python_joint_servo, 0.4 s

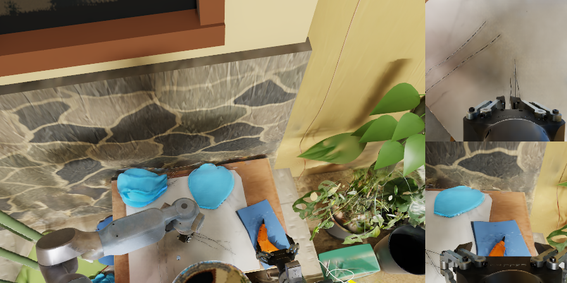R joints -112 78 32 124 7 -15 -2, 295 -222 108, 80 10 -59, 13 -99 1, 103. L joints 8 -58 58 -99 -152 -36 -73, 341 65 40, 1 0 -100, 82 -57 1, 12. Camera 22 -5 1384, 47 -3 -88, -9 -100 -1
right.servo_j([-1.958, 1.370, 0.560, 2.157, 0.127, -0.270, -0.031])
right.gripper.move(0.103)
left.servo_j([0.148, -1.009, 1.018, -1.733, -2.658, -0.621, -1.275])
left.gripper.move(0.012)

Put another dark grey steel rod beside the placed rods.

left.servo_j([0.212, -1.070, 0.929, -1.677, -2.607, -0.715, -1.325])
